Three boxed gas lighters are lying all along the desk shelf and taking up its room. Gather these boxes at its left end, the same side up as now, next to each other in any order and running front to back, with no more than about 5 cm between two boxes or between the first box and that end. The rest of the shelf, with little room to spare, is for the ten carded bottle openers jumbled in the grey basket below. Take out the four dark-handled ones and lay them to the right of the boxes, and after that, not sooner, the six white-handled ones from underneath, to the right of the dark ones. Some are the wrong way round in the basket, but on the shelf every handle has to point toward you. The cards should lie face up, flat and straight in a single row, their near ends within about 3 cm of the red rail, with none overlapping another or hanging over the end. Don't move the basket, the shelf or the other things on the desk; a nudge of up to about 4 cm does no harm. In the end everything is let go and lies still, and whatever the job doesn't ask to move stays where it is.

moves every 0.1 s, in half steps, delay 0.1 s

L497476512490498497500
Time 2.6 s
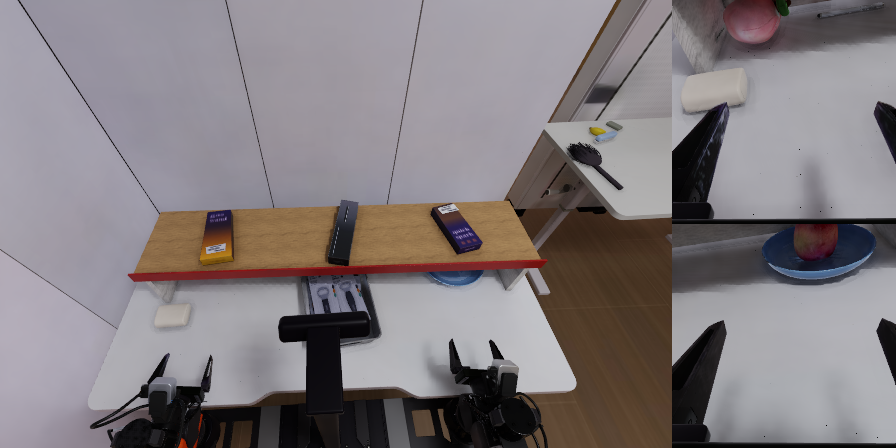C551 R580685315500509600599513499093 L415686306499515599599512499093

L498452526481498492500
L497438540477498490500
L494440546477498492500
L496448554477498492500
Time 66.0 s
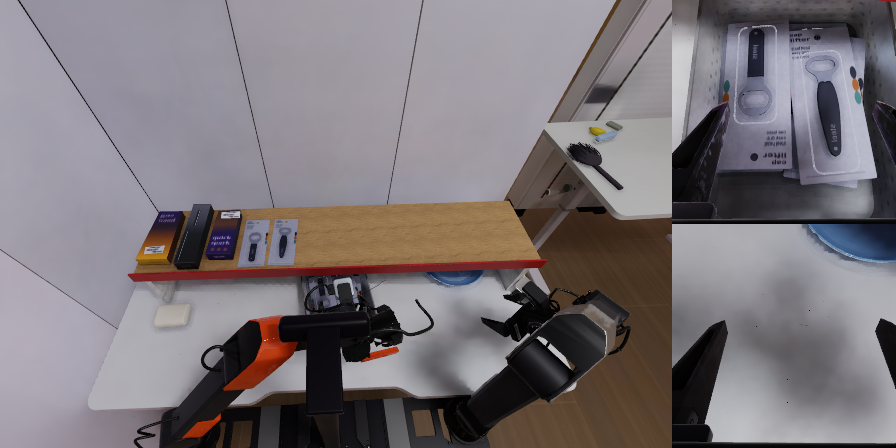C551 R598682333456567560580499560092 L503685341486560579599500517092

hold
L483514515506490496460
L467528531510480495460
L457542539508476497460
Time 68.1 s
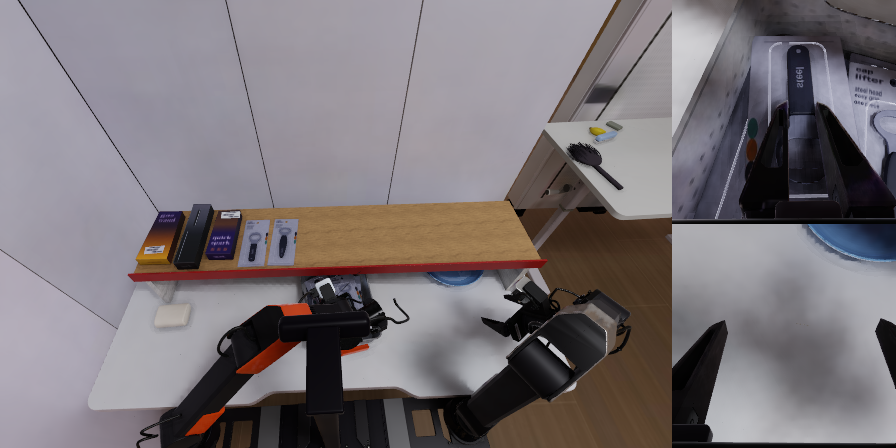C551 R598682333456567560580499560092 L491698353467552579590492543018

L502436504504498496490
L504466504504498496490
L502490502
hold
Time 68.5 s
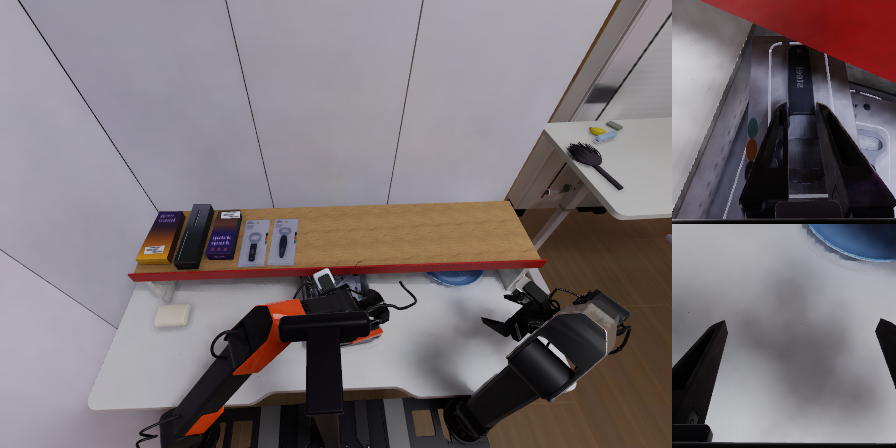C551 R598682333456567560580499560092 L491690354468552579590490543018

L500494502
L500492502
L500494502
hold
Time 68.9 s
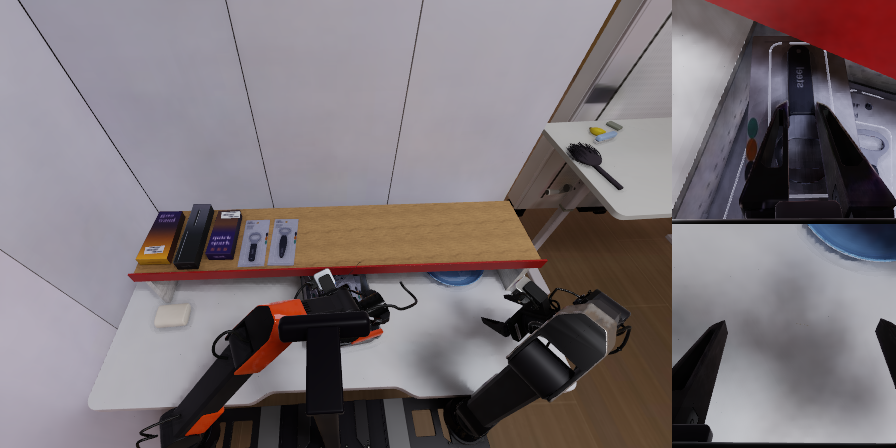C551 R598682333456567560580499560092 L491691354467551579590490543018

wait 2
L516496495500510500490
L531494490500520500490
L539494485500526500490
L543494483500526500490
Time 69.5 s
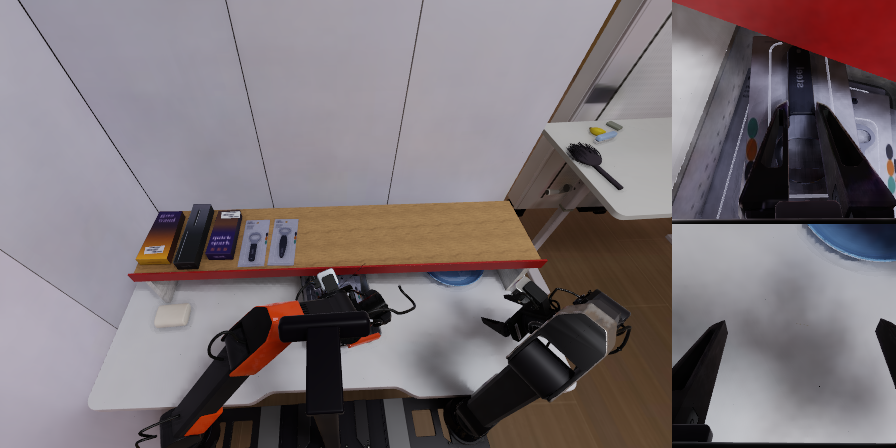C551 R598682333456567560580499560092 L494689353474550582593490536018

L552496480500532500490
L562494477498538500490
L566492475498540500490
L566490477500540500490
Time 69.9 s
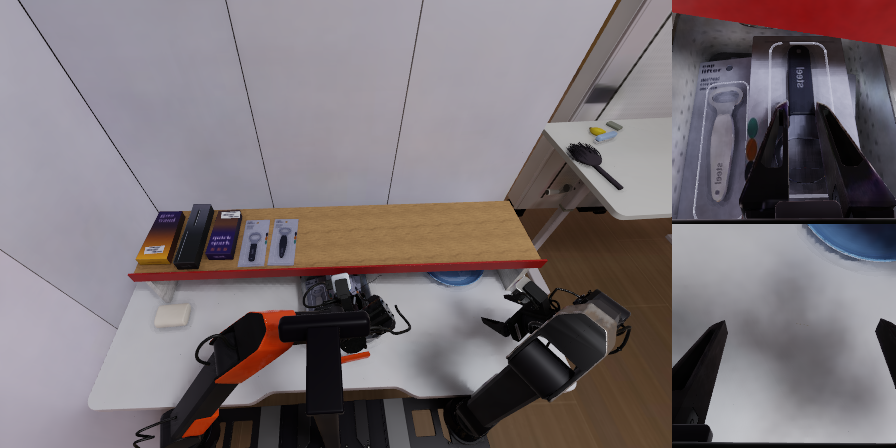C551 R598682333456567560580499560092 L505688350493551586599492513018

L566494475500540500490
L566496475500540500490
L568496475500540500490
L566494475502540500490
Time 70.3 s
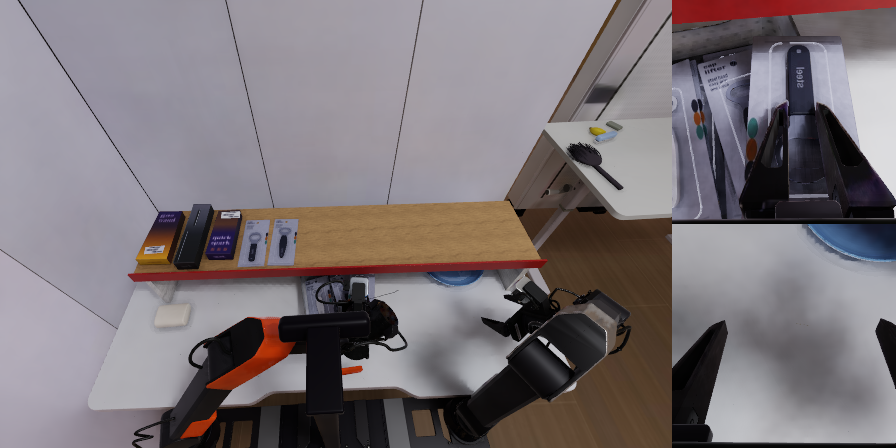C551 R598682333456567560580499560092 L519687346517551584599493485018

L566496475502540502490
L566500475500540502490
L568502473500540502490
L568504473502540500490
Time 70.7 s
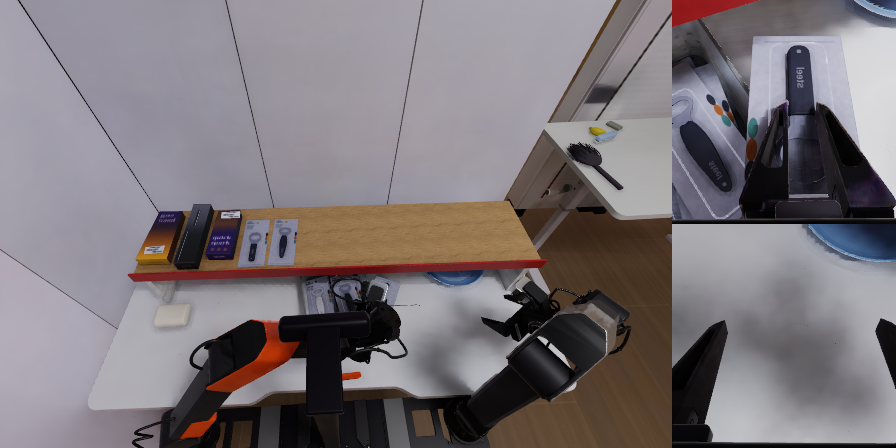C551 R598682333456567560580499560092 L532686341539551576590495457018

L570504472502542500490
L569506469502542500490
L567508465502540500490
L565512461502540500490
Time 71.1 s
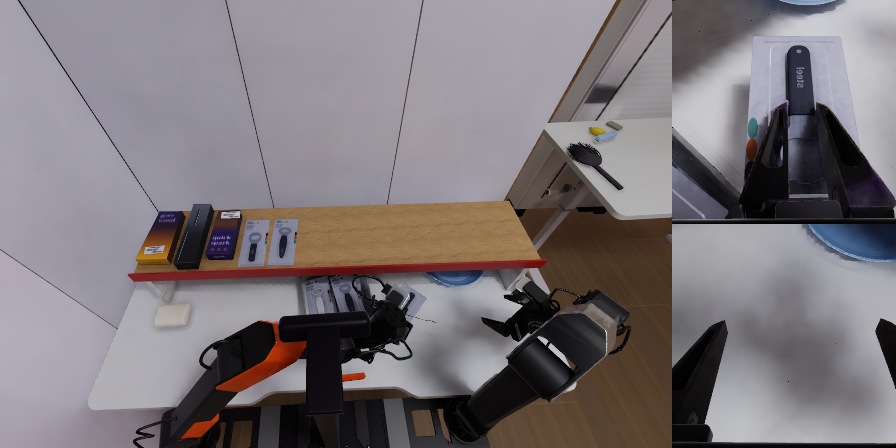C551 R598682333456567560580499560092 L545687336559551562574496433018

L557520458502540500490
L550528458504540500490
L535540461504540500490
L523550462504540498490
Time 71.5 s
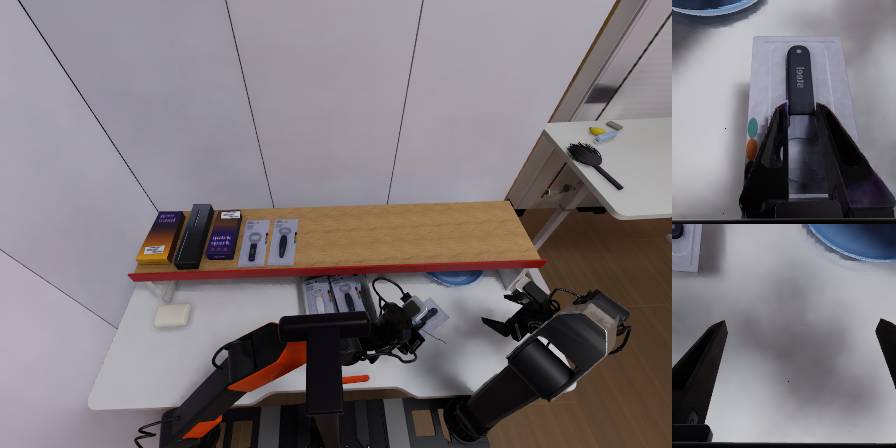C551 R598682333456567560580499560092 L557691326577549541549498413018

L509562467502540500490
L500568472502538500490
L495566486502528500490
L495566490502522500490
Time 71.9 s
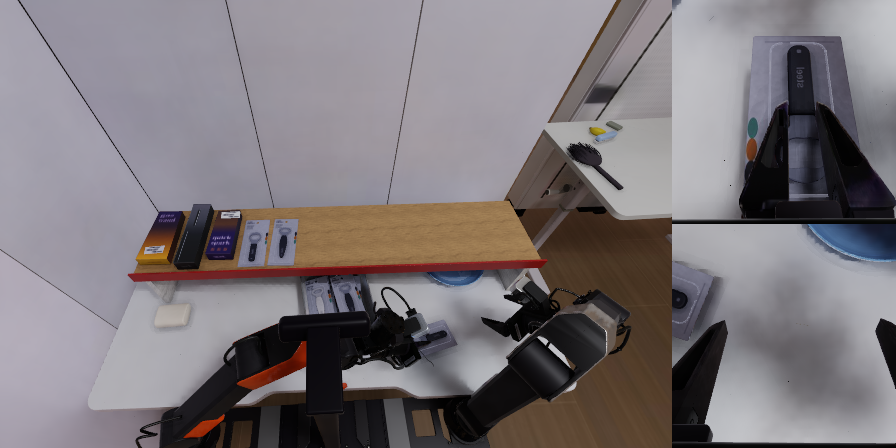C551 R598682333456567560580499560092 L560700320585547522526499403018

L496550496502512502490
L496536500
L498516502500500500515
L496510500500500500515
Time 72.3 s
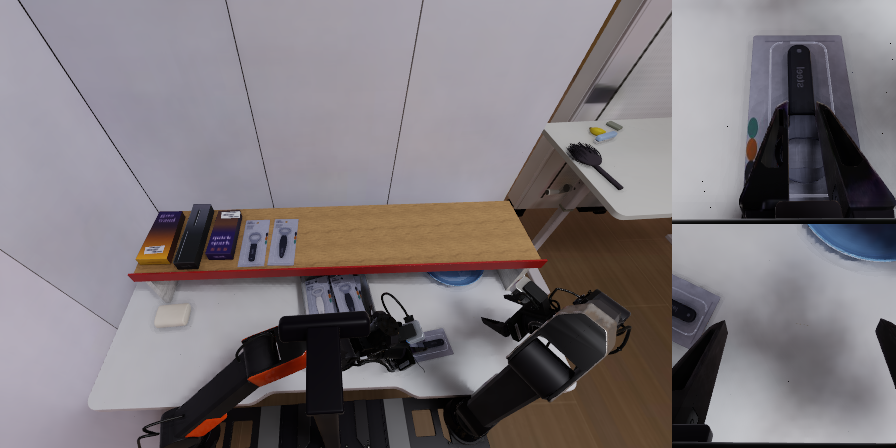C551 R598682333456567560580499560092 L559707319587547517519500402019

L498508500500502502512
L498508500
L498506502
L498506502
